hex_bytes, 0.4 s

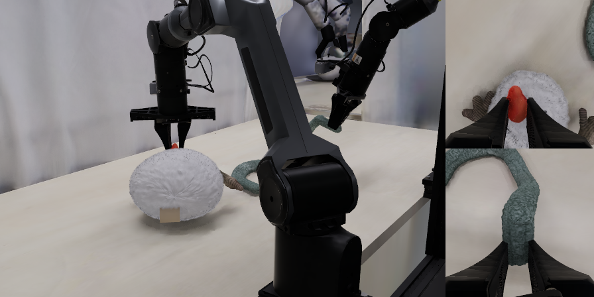R 249 236 1125, -34 92 19, 46 -1 89, 19. L -95 263 999, 2 99 16, 100 -2 -2, 17. Camera 370, 0 26 97, 100 0 0

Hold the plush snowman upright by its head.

800800800800800800FFF7FC7F880C7FE7F6804FFF
